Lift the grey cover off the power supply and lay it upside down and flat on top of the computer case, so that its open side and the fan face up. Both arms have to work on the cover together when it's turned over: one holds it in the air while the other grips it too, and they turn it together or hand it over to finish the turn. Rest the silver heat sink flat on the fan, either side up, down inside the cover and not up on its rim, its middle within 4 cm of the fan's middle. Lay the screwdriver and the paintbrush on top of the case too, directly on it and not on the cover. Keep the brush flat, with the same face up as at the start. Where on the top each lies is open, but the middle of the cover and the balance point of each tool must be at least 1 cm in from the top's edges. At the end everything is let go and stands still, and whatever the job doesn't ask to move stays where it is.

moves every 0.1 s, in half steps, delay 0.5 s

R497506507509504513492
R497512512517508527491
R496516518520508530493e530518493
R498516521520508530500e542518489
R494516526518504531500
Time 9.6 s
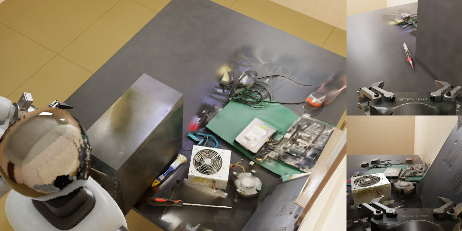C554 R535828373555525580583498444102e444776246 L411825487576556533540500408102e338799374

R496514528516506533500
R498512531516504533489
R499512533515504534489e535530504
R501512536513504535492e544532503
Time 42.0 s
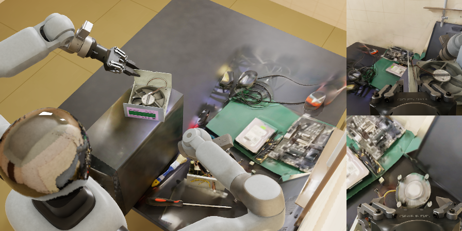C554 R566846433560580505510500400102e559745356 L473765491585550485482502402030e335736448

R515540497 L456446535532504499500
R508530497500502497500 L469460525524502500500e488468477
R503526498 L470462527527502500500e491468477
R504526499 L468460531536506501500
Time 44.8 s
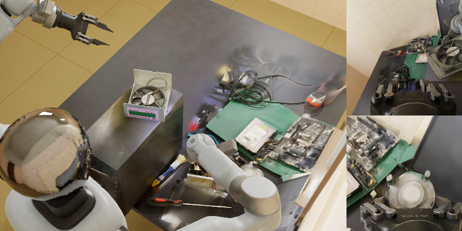C554 R574848432566575504508498400096e558747357 L451740506584554505473550418045e328720436

R504498499
R506498501
R506498501
R506498501
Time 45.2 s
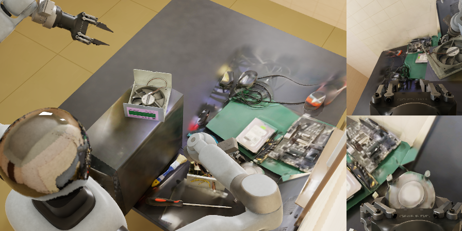C554 R574846433566575506510499400096e558744357 L451740506584554505473550418045e328720436

R504498499
R504498499
R503498500
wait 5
R494454509499494498490
R484410519499488498490
R469388535502478496490
R458394541502472496490
R446404542502466496490
R443406544504466495490
R437408546504464495490
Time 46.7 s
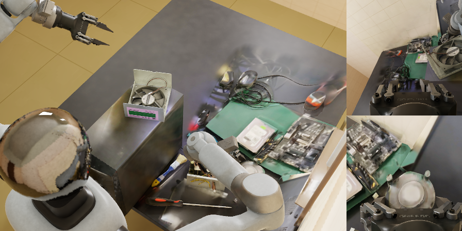C554 R573838434566575507513498401096e559739356 L451740506584554505473550418045e328720436

R434410548502462496490
R431412548504460495490e489436491
R430412543505460496490e489436488
R428414540504460495490
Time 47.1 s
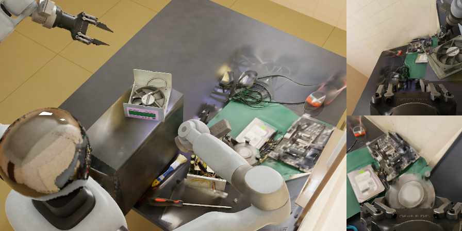C554 R564818442565572522534498406096e559727354 L451740506584554505473550418045e328720436

R427416538505462496490
R422418539503462498490
R423418536503462498490
R419420534504462499490
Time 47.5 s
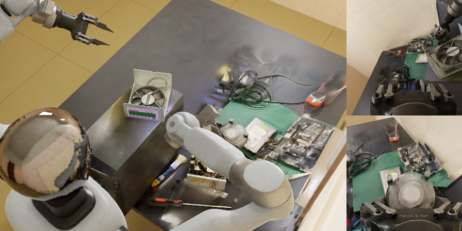C554 R550801451558570541559499419096e557716352 L451740506584554505473550418045e328720436

R416422531504464499490
R415424529502464499490e499496496
R410424529500464500490e501506502
R406430527500464503490
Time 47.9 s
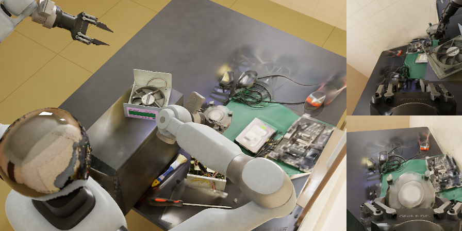C554 R535785459546568557579498438096e556708349 L451740506584554505473550418045e328720436

R404434525500464503490
R414446521498468501490e491502519
R427456516497474502490e493508525
R431468513495478504490
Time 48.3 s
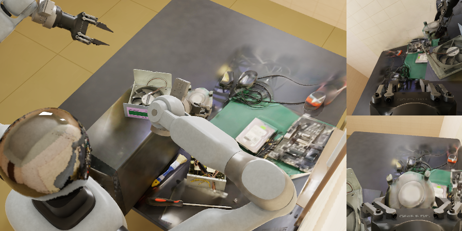C554 R517770465530567568592498461096e555704348 L451740506584554505473550418045e328720436

R455478510497486502490
R451484508496486501490
R437488509493480500490
R427484511493478500490
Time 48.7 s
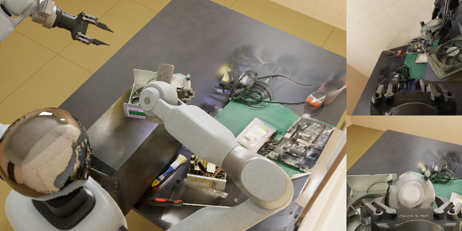C554 R500760468513569571599499483096e553703350 L451740506584554505473550418045e328720436

R440504509493482500490
R446526507493484500490
R467544502496490501490
R488550501
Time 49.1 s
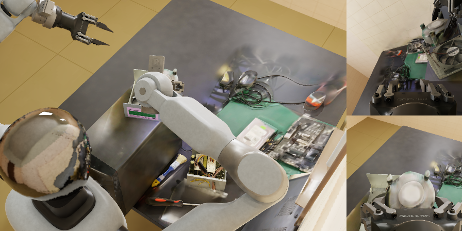C554 R489757470504572569600499496096e551703354 L451740506584554505473550418045e328720436

R499548498e501506504
R498540497e498498501
R500528497
R499524498
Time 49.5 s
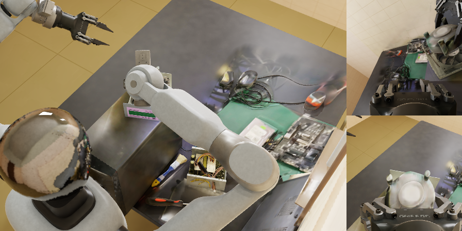C554 R479760471497575566600499506096e548703359 L451740506584554505473550418045e328720436

R496522498
R496518498
R496510498498500501514e496492501
R497506500498500501507e496490501
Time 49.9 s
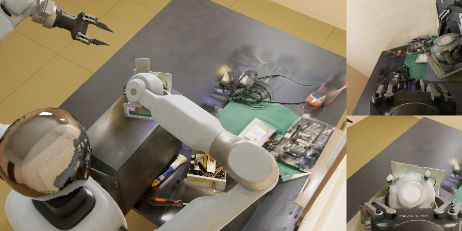C554 R480767471497575566600499506096e548705361 L451740506584554505473550418045e328720436

R497504500499500498506
R497506500
R496506498
R499506498
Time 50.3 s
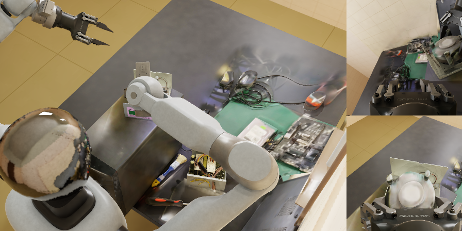C554 R479770471496575566600500506096e548705361 L451740506584554505473550418045e328720436

R499504498
R498482497500498500500
R498460497503498500500
R500432503514500502500
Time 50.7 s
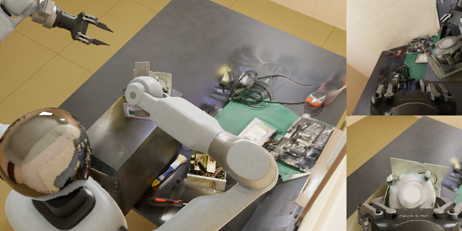C554 R479770471497575566600499506102e548704361 L451740506584554505473550418045e328720436

R500420503521500502500
R496452498513500501500
R496486495
R498504497
hold
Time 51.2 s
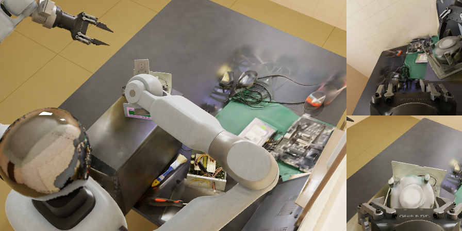C554 R479763472496572569600499506102e548702359 L451740506584554505473550418045e328720436

hold
hold
hold
R510494473506506501500
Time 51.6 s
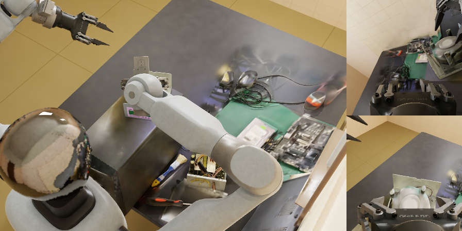C554 R479756471496568573600499506102e550700354 L451740506584554505473550418046e328720436

R524484448512514499500
R526478434513516498500
R522490432512518496489
R523506429512520496489e520516476
R520514429511518495492e517518483
R516528434506516495486
R520536439505516494487
R523542439503516493491
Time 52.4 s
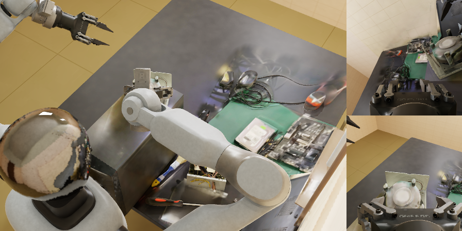C554 R485753461507561579600498493100e552700349 L451740506584554505473550418046e328720436

R513530461500510497500e489472491
R509536469499506498488e485468496
R518548467498510497488
R519566459493512497491
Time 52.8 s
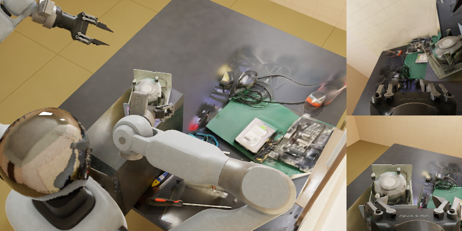C554 R490757448521556581597495478082e554700345 L451740506584554505473550418046e328720436

R508544474494506499500
R506548481494504502489e485478506
R509560481494506505489e483480510
R515572477491506501493
